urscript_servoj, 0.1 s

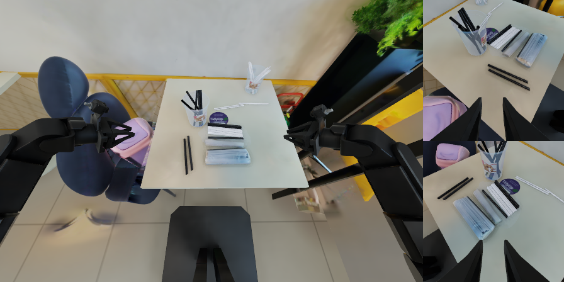R joints 2 43 -2 -106 -54 42 52, 471 -254 269, 48 62 -61, 79 -62 -1, 25. L joints -4 -47 4 101 55 -47 -48, 470 292 270, 48 -62 -62, -79 -61 -1, 25. Torso joints 0. Base. Camera 219 25 654, 50 -2 -87, 0 -100 3
servoj([0.0364, 0.7437, -0.0310, -1.8416, -0.9346, 0.7270, 0.9140]) # right
rq_move(190) # right
servoj([-0.0621, -0.8256, 0.0755, 1.7656, 0.9599, -0.8171, -0.8427]) # left
rq_move(190) # left
set_torso([0.000])
set_base([0.000, 0.000, 0.0000])

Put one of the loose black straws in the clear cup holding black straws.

rq_move(188) # right
rq_move(189) # left
set_base([0.010, 0.000, 0.0000])
